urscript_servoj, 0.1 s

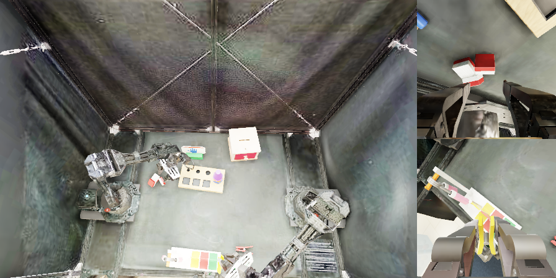R joints 48 14 7 -52 61 -49, -244 -46 182, 27 67 -69, 57 -69 -45, 19. L joints 32 10 26 -3 81 -3, 121 254 76, -28 37 -88, -81 -58 1, 45. Camera -231 -4 1239, 44 2 -90, 3 -100 -1
servoj([0.8294, 0.2474, 0.1194, -0.9018, 1.0564, -0.8559]) # right
rq_move(165) # right
servoj([0.5615, 0.1673, 0.4605, -0.0500, 1.4176, -0.0567]) # left
rq_move(38) # left

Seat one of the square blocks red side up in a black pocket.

servoj([0.7869, 0.2924, 0.0618, -1.0237, 0.9908, -0.9740]) # right
rq_move(255) # right
servoj([0.5602, 0.1976, 0.4971, -0.0362, 1.3580, -0.0523]) # left
rq_move(37) # left
